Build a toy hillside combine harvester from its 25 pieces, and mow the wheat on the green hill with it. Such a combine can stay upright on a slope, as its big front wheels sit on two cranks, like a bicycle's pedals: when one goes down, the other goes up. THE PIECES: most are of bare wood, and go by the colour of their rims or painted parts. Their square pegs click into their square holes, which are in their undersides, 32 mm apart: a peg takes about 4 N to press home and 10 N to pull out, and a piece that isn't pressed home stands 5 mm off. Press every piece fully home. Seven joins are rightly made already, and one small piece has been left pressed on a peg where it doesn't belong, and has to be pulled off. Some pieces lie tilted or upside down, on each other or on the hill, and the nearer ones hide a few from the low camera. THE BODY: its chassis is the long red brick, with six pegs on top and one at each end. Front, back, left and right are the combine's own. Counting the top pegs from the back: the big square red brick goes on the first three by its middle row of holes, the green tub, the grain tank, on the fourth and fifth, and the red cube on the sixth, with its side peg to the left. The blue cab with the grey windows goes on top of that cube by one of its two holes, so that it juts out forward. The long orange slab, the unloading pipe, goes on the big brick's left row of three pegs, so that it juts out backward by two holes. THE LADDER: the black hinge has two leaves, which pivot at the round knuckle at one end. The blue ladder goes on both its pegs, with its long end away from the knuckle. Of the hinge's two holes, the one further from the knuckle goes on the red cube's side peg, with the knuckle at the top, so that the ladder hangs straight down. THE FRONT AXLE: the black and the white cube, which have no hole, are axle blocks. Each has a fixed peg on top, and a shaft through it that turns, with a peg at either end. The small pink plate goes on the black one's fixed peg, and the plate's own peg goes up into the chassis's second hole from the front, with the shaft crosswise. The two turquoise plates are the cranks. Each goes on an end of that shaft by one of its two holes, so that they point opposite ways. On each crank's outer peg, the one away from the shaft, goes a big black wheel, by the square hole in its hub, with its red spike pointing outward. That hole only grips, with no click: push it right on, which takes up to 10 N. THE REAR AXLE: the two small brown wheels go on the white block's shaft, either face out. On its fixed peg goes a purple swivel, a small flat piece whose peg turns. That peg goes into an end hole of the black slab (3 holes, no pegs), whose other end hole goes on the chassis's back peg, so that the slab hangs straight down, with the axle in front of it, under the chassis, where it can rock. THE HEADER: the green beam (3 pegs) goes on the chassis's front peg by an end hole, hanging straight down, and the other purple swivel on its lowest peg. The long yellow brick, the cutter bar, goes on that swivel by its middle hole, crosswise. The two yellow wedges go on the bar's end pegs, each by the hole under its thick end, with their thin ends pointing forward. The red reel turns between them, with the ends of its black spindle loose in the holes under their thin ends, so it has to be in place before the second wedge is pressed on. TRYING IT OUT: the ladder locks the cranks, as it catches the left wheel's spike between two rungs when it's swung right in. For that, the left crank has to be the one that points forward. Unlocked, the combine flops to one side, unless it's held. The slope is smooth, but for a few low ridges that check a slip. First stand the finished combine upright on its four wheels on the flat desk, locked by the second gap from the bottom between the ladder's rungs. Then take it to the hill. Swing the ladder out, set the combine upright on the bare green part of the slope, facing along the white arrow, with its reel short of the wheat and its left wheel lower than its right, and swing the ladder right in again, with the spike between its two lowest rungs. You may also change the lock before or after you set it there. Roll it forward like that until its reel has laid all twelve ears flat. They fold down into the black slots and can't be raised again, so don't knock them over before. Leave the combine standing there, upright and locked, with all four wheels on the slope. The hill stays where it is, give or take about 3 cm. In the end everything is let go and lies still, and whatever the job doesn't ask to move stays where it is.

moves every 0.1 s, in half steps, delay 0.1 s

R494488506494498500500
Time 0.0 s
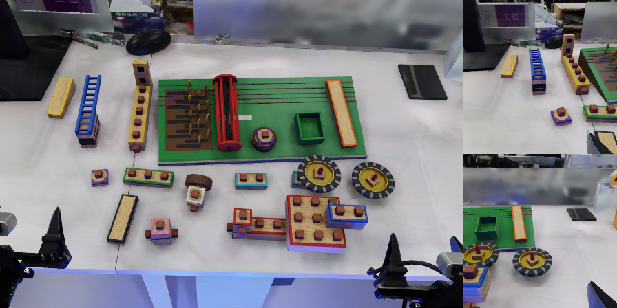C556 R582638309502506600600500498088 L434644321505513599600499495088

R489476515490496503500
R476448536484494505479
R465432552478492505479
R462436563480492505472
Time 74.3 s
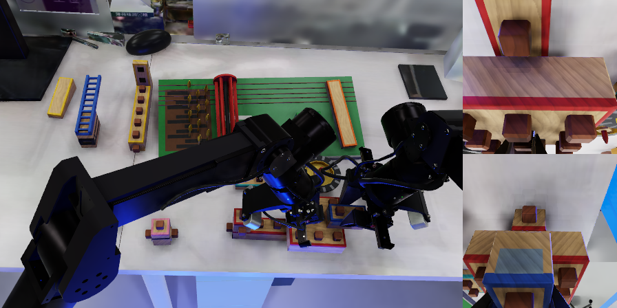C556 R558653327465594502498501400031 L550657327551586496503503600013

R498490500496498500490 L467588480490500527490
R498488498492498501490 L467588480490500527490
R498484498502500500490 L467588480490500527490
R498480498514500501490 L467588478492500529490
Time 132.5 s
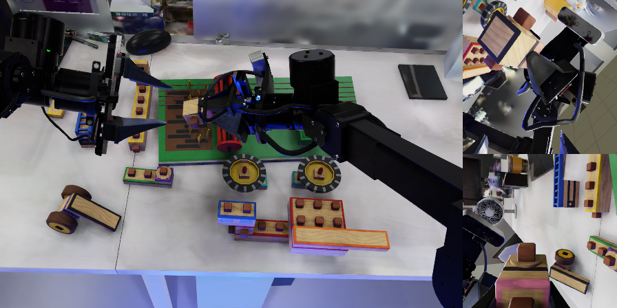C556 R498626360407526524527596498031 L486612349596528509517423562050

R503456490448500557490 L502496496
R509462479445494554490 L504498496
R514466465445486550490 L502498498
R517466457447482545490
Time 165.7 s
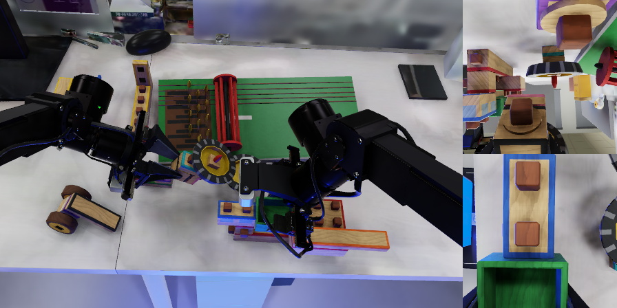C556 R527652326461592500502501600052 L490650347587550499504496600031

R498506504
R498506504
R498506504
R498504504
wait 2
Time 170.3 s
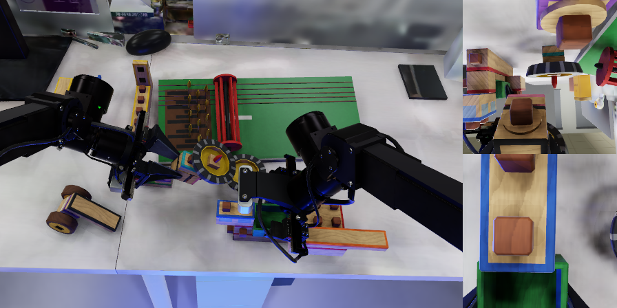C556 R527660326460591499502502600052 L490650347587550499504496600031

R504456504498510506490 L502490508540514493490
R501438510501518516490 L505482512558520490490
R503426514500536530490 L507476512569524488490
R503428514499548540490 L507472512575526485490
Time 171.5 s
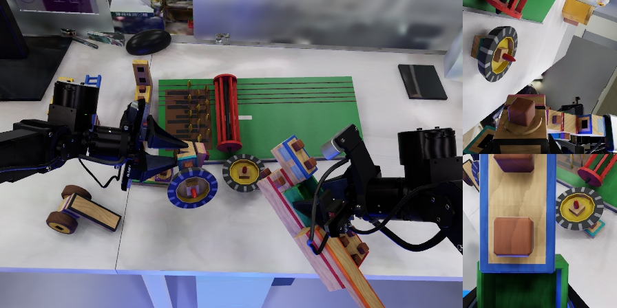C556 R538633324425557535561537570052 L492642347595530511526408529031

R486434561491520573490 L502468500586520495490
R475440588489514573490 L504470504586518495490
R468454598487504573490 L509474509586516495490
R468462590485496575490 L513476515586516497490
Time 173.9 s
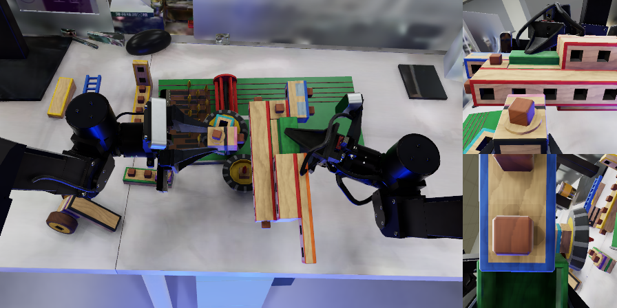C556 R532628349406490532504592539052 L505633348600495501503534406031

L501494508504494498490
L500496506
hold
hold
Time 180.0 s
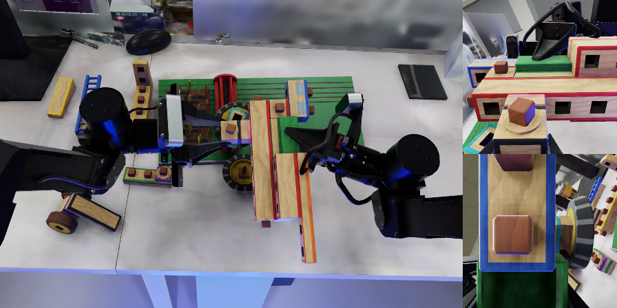C556 R532628349406489533503592540052 L510631350600495505506539408031

R502500498 L500500496
L500500498
hold
hold
L500500496
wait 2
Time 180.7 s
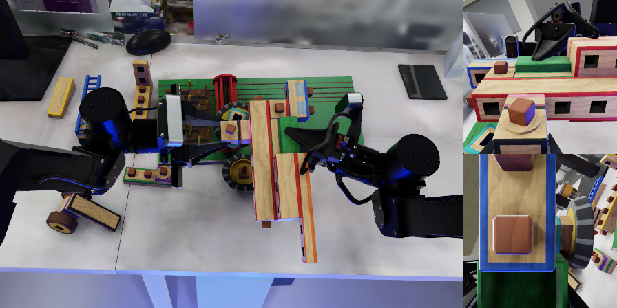C556 R532628349406489532503592540052 L510631350600495504506539408031

hold
hold
hold
L500500500500498500514
L500500500500498500514
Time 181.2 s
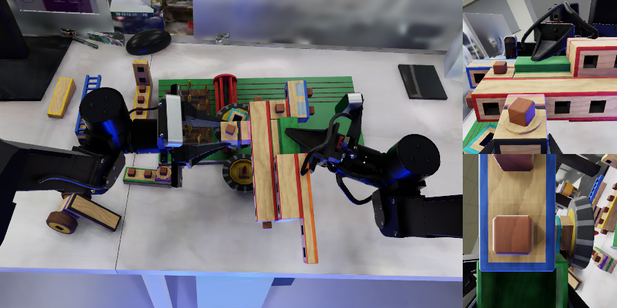C556 R532628349406489532503592539052 L510631349600495504505538408031

L490500501500498500512
R502494500 L475506514496492500500
R502492500 L457510515492492502500
R500492500 L447510513490490503500
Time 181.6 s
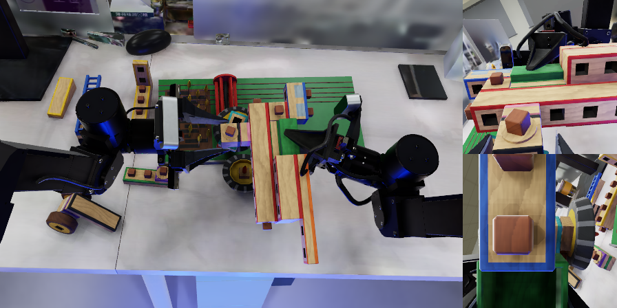C556 R532629349406490531503592538052 L508630348600494501503540409044

R502492502502504500490 L461506520474486504490
R504492504 L482502529462482502490
R519488519504514494490 L509504540442474506494
R534484534503522490490 L525506547430468508500
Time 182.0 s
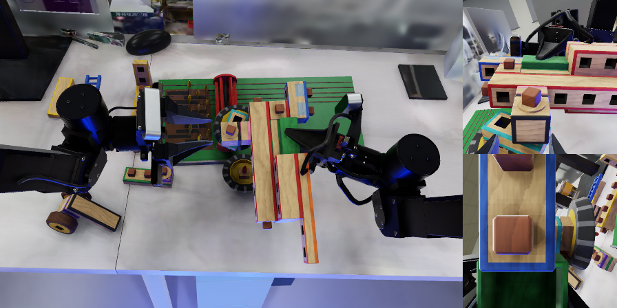C556 R532628349406490532504592538052 L503629350600496506507528404035

R563476552503538480490 L533514544425464513500
R584474561504548472490 L528522538425464515500
R601478550501550460490 L522532529425462519500
R608486531499546454490 L515536521427460523500
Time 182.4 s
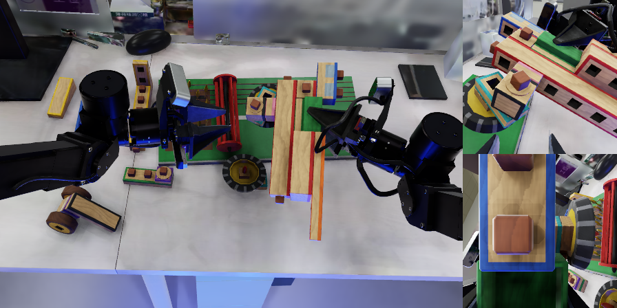C556 R544623358416501554525590536052 L509629355597509522523489403034

R608496495495536446490 L507540510430458526500
R604500471492528442490 L500544500432456528500
R589502446488518445490 L498552498434456532500
R574504435485512449490 L498556500438454536500
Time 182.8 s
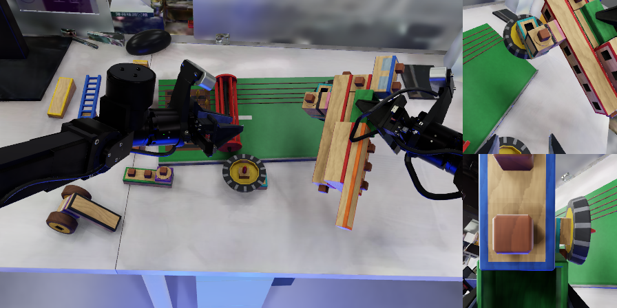C556 R566621358440529574562576520052 L513632354588534533546458422034

R544504439488502463490 L505566510443452542500
R523500452491496477490 L511576517445452546500
R504494474497492490490 L509588515449450551500
R493488488502492498490 L502588508453448555500
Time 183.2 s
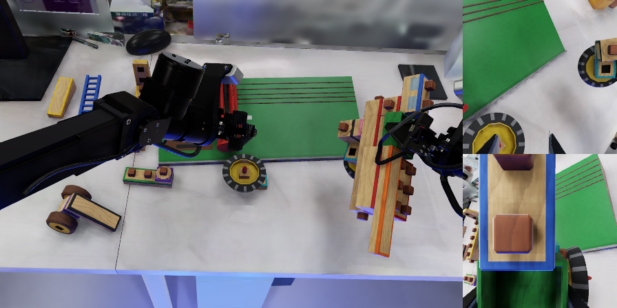C556 R576623348454549574579561509052 L519639356569562538572450452034

R488486495504492502490 L494578494464448558500
R488486497504492504490 L485570485470450562500
R486486497504490504490 L474558476480452565500
R486486497504490504490 L464548470486456565500
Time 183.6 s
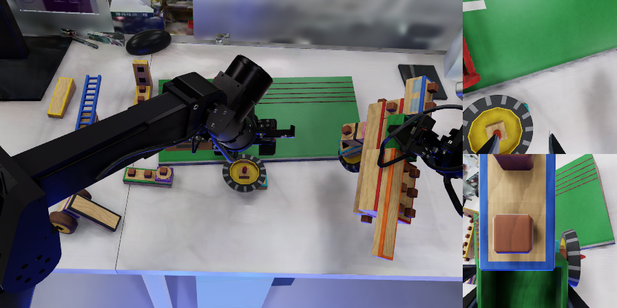C556 R577623348455550574580559508052 L523649355535586537594469483034

R486488497504492504490 L458536473493466555500
R490492499502494504490 L457524481497476544500
R496494498 L463514492500486530500
R496496500 L466512500501490520500
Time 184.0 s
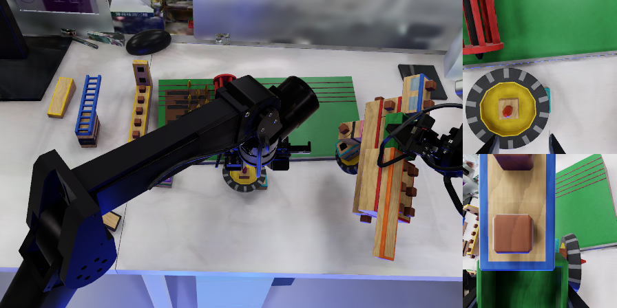C556 R575622347452548573579560512052 L522653351507593536600493499034

L470510504501494514500
L474510504501496514500
L474510504501496514500
L474510502501496514500
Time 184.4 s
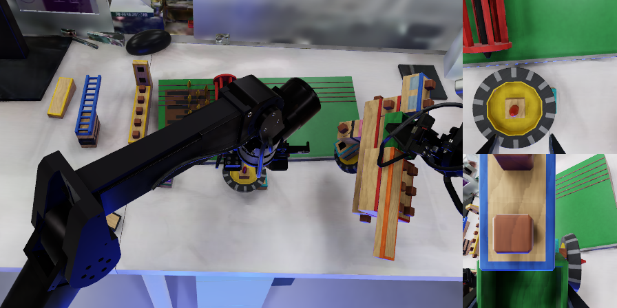C556 R575621347452548573579561512052 L521653351504593537600495501034

L480506501501498510500
L488504501
L494504500
L496502500
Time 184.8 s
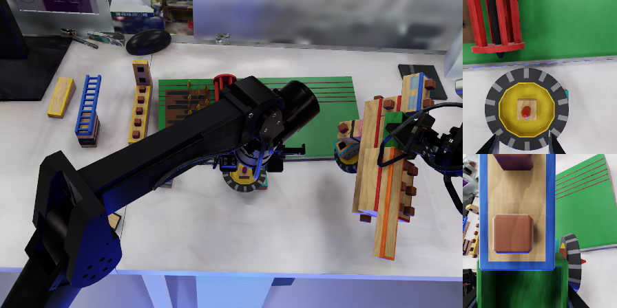C556 R575621347452548573579561512052 L519654351499593537600500502034

hold
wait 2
L500510502
L500520506
L501530510
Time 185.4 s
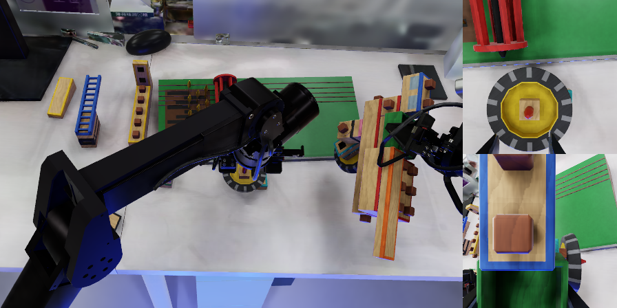C556 R575621347451548573579561512052 L518656351498593537600501503034

L503532512
L505530510
L506516508
L504514506
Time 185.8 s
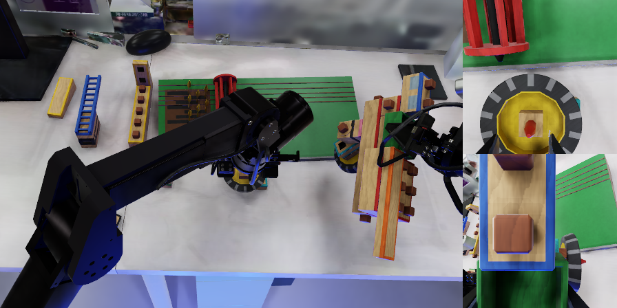C556 R575621347452548573579561512052 L518661352498593537600501503034

L504514506
L504514506
L504514506
L504512504
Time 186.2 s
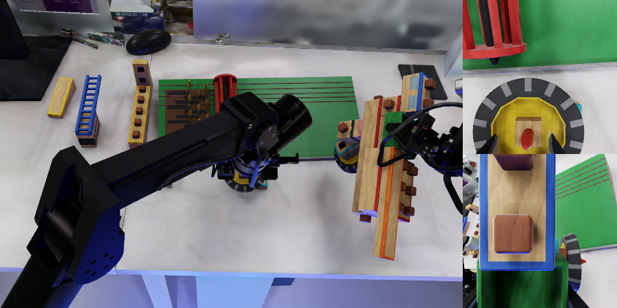C556 R575621347452548573579561512052 L518664353498593537600501503034

L504512504
L504512504
L504510504
L504504502
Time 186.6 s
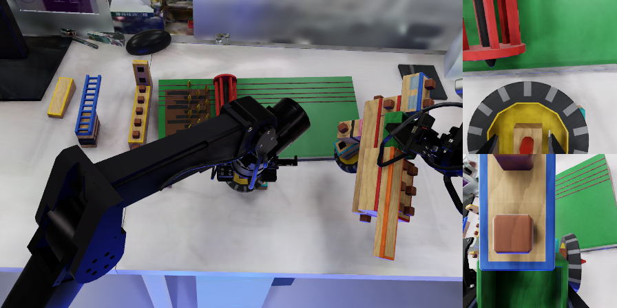C556 R575621347452548573579561512052 L518666353498593537600501503034

L504500502
L504500500500502498465
L504500500500502498465
L504500500498500498480
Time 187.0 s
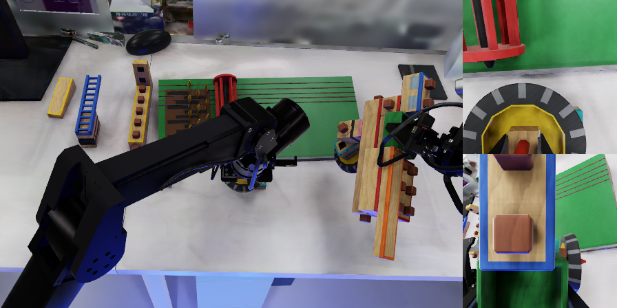C556 R575621347452548573579561512052 L518666353498593537600501503020

L504500500498500498481
L504500500500500498481
L504500500500500498481
hold
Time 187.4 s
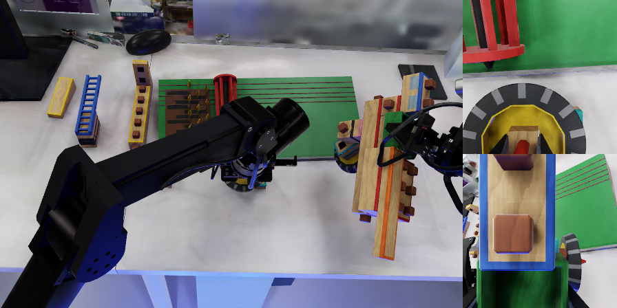C556 R575621347452548573579561512052 L518666353498593537600501503019

hold
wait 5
L500490498
L500480498
L492450497500510502490
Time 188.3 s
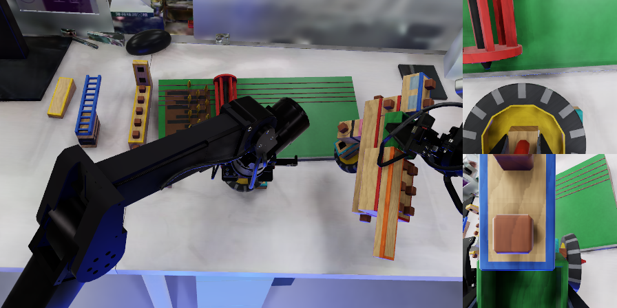C556 R575621347452548573579561512052 L519666353499593536600500503019

L482426497500518504490
R484502501504498504490 L468400496502536504490
R468502500506496508490 L456384497504550504490
R434504494511490519490 L445382491508562505490
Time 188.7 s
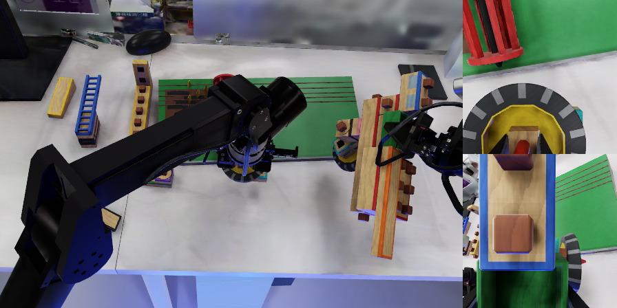C556 R573621348450546573578561514052 L516653353505593535599499488019

R407504488516484527490 L441390484510568507490
R386498479518478535490 L442394476515570509490
R382494471518476537490 L442396472517572509490
R384496473518476537490 L442408466521572509490
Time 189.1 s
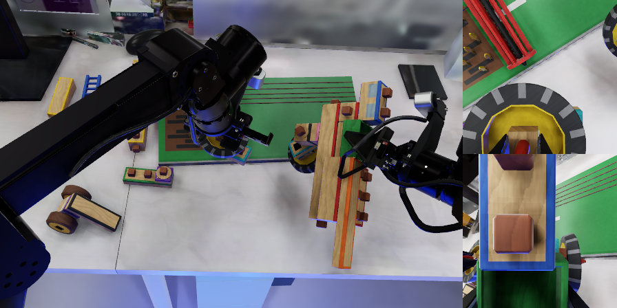C556 R556625345436532570565571528052 L506632350519591537586502450019

R386500479516478537490 L441420460525572508490
R391510481512478535490 L445434457531572508490
R392514479510476535490 L449442459535572508490
R402512468510476533490 L453452457539570508490
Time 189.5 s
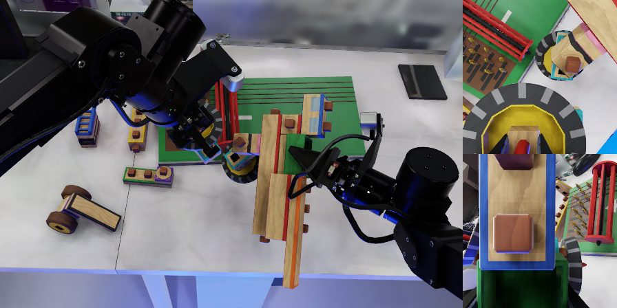C556 R533628340419511558541580543052 L494618343532587538557514419019

R411506456510478533490 L457460455541568507490
R439498460508484528490 L461466454543564509490
R464494472505492522490 L465470454547562509490
R492492495503502512490 L474484466541552507490
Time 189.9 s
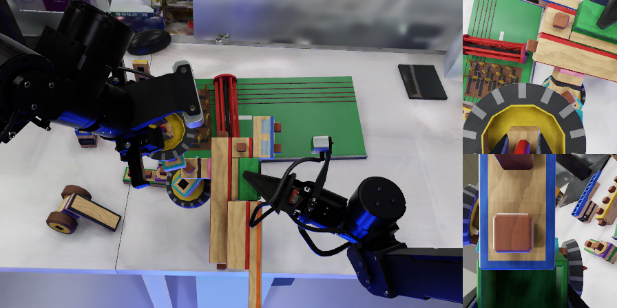C556 R516631331409494541518583552052 L484612334545579542520536409019

R504494508500510506490 L485494477532542506490
R509496511498512504490 L496504494520526503490
R511498511498512502490 L502506502512514501490
R511498511498512502490 L504500506508506499490
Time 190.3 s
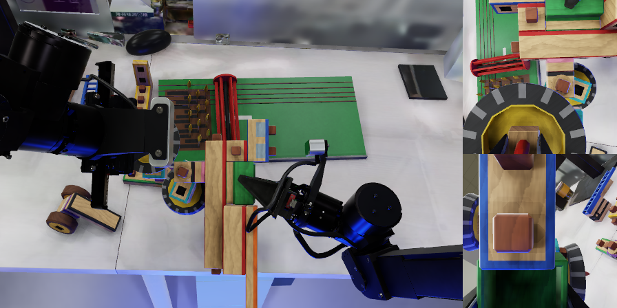C556 R514631330408491539515583554052 L481613331552574543498551414019

R509500511498510502490 L504496504
R507498510500508502490 L502494502
R504496506 L502494500
R502498502 L502494500
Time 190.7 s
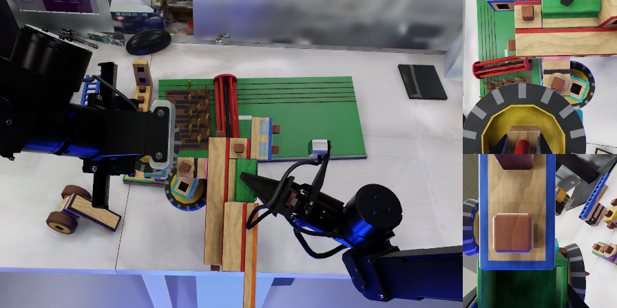C556 R515631331410491543516583553052 L481613331552573544497553415019

L502494500
L502496500
hold
hold
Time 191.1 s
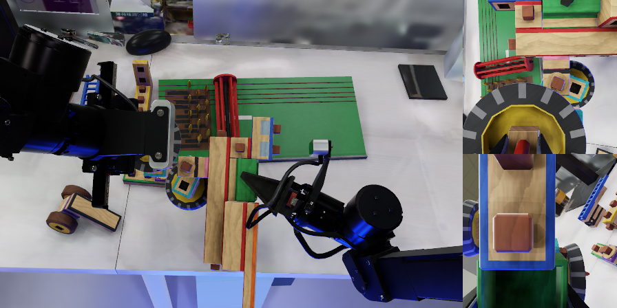C556 R516631331410490543516584553052 L481613331552573544497553415019

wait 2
L508500499500506502490
L516500501502512506490
L526504500503522514490
L534508498503528518490
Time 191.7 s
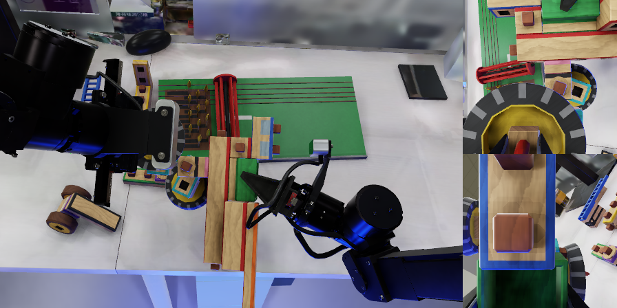C556 R516631331410490543516583553052 L483612332553573543492555417019

L536510498505532520490
L534508498505530520490
L520506497503520516490
L514508499503516514490
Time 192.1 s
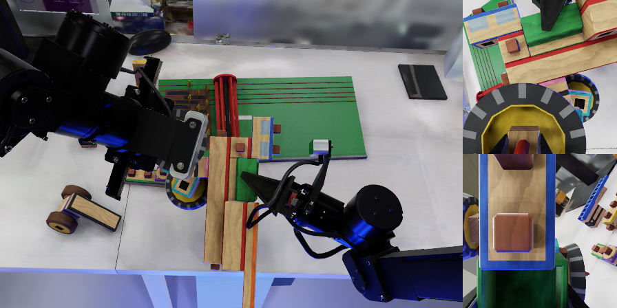C556 R516631331410490543516583553052 L490613332554577535471556422019

L512510501503514514490
L514510503503514512490
L508512501501508510490
L502514504500504506490
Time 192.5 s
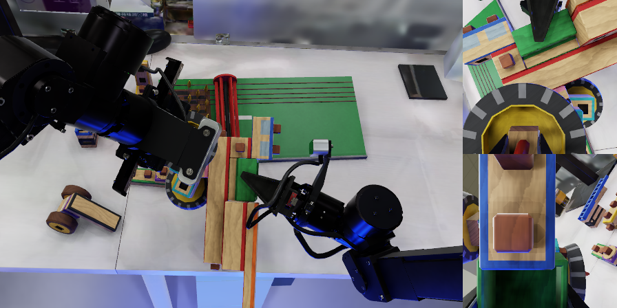C556 R516631331410490543516583553052 L493614332552579531461555427019

L498512504
L496508504
L498508502
L498508502
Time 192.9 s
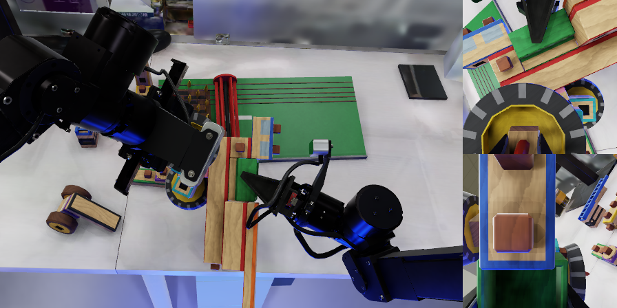C556 R516631331410490543516583553052 L494614332552580531459555428019

L498510504
L500514506
L501514508
L499512508
L498508504
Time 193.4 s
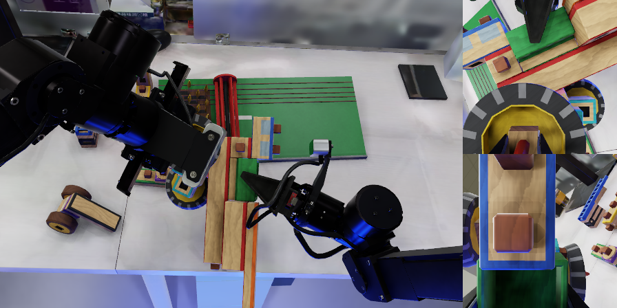C556 R516631331411490544517584552052 L494616333552580531458555428019

L496508502
L496508502
L496508500
L496508500
L496506500
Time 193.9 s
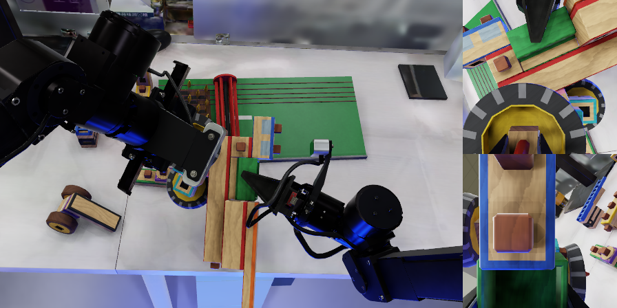C556 R516631331411491544517584552052 L494616333552580531459555428019

L496504502
L496504502
L498504500
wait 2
L496500498
L492500499498498502490
L490500499
L490500501
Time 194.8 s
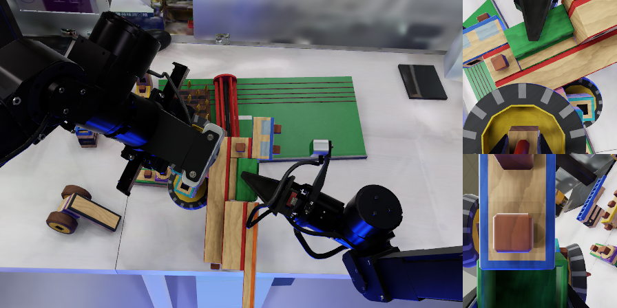C556 R516631331411491544517584552052 L494617333551580530459554427019

L490498503
L490498503
L494500498
L498500496
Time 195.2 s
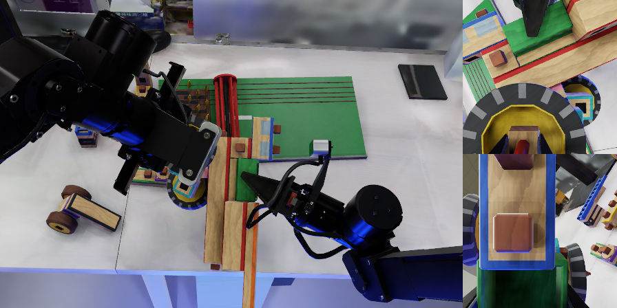C556 R516631331410491544517584552052 L493617333552580530459553426019

L498498500
L500496506
R502500504 L500500506
R502504504 L502502504
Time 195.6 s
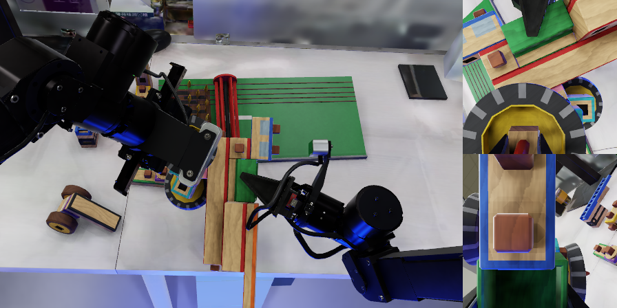C556 R515630331410490543516583553052 L493617333551581529459553426019

R502504504
R500504502
hold
hold
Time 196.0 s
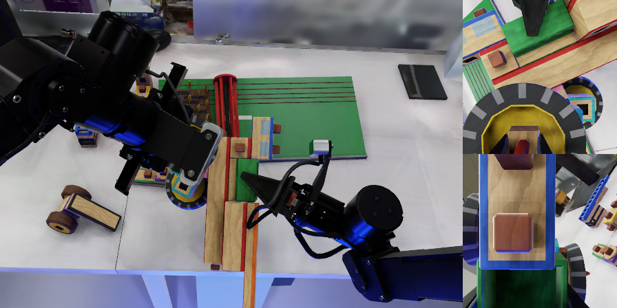C556 R516631331410490543516583553052 L493617334551581530458554426019

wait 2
R500496498502500502490 L500508506
R498488496504498502490 L501516510
R493470488512494505490 L499520510498500504490
R489456481518490507490 L498520506
R487450477521488509490 L498518504
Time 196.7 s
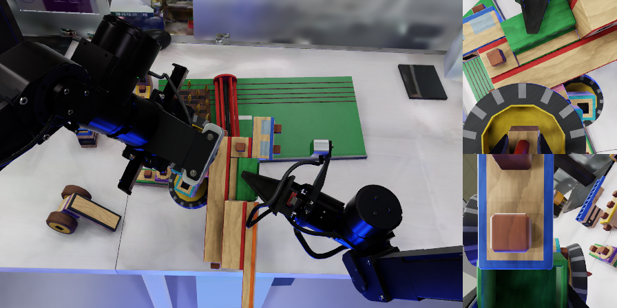C556 R516631331411491544517584552052 L493619335551581531459554426019

R487452477520488507490 L498514502
R487452477520488507490 L498514502
R487454477520488507490 L498514502
R487454477520488507490 L498514502
R489464481516490505490 L498510500
R493474484512492505490 L498506498
R495484488508494503490 L500506496
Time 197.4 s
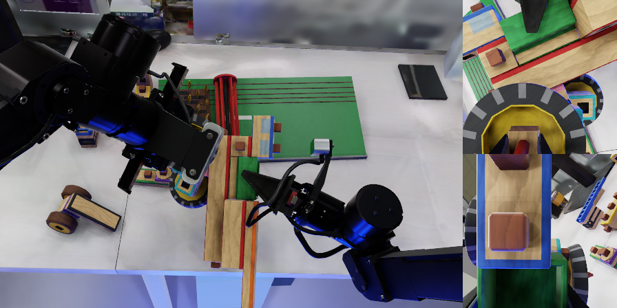C556 R516630332411490545517584552052 L493618335551580531459554427019

R495490490504494502490 L500506496
R498498492502496500490 L500506496498500502490
R498504496500498500490 L500506496
R500508498498498498490 L500504496
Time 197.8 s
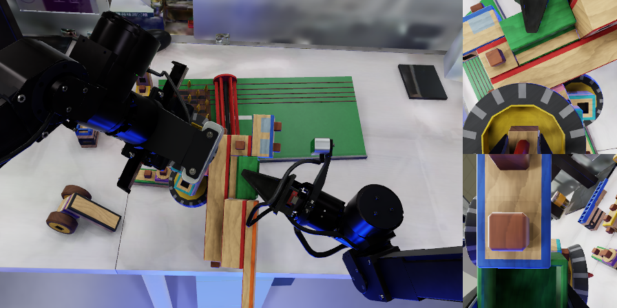C556 R516630331411490544517583553052 L493618335551580531459554427019

R502510500496500498490 L500502496
R502510500 L500504496
R502510500 L500504498
R502510500
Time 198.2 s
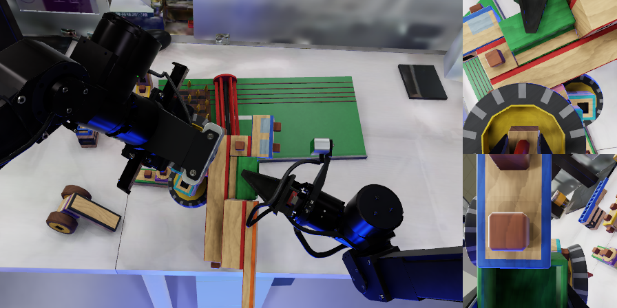C556 R516630331411490544516583553052 L493618335550581531459554427019

R502510500
R502510500
R502510500
R502508500
R502508500
R502506500
R502504502
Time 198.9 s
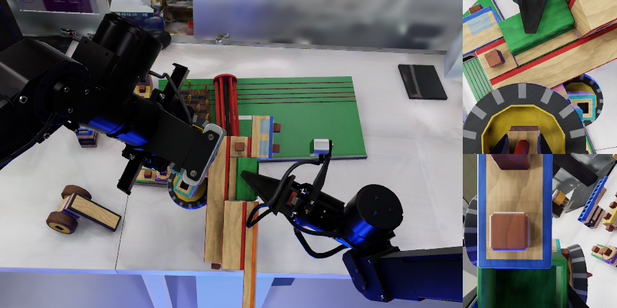C556 R516630331411490544517584552052 L493618335550581531458553427019

R500504502
hold
R498490496504498502490 L498506502502504494490
R495478490510496503490 L496512506503506492490
R485450479523488509490 L497524508500504496490
R476420467535482512490 L497536512498500506490
